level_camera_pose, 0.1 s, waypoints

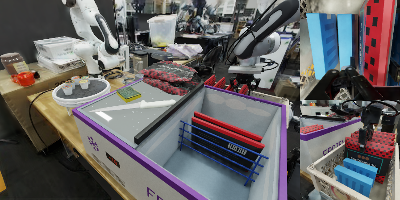R 518 389 720, 13 98 -13, -75 18 64, 54. Camera 553, -1 50 87, 100 1 0
R629597430513598487425518564054

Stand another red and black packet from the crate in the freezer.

R629598431512599489425516564015
